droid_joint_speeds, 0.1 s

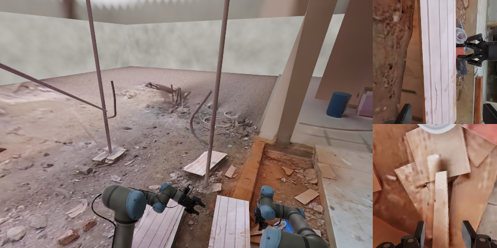R joints 94 -62 87 -116 -88 65, 647 -292 99, 0 1 -100, -88 -48 -1, 49. L joints -92 -113 -111 -32 27 -15, 561 80 181, 10 -90 -42, 2 -42 91, 87. Camera -373 -163 1238, 86 33 -40, 36 -93 0

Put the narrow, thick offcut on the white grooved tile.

[0.00, 0.04, 0.05, -0.11, 0.01, -0.02, 0.45, 0.00, 0.00, 0.00, 0.00, 0.00, 0.00, 0.00]
